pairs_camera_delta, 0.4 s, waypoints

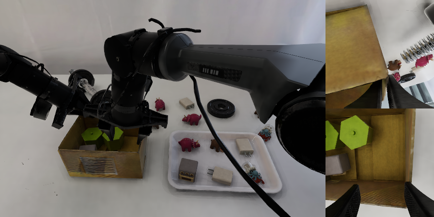R -82 60 482, -15 65 74, 99 14 7, 53. L -195 10 592, 67 48 57, 5 -80 60, 6. Camera 457, -1 -80 -60

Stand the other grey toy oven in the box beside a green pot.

R: position x=+138 y=+26 z=-13 rotation rx=-4.3 ry=+15.9 rz=+1.0 grip=+6 | L: position x=+0 y=+0 z=+0 rotation rx=+0.1 ry=+0.0 rz=+0.1 grip=-5
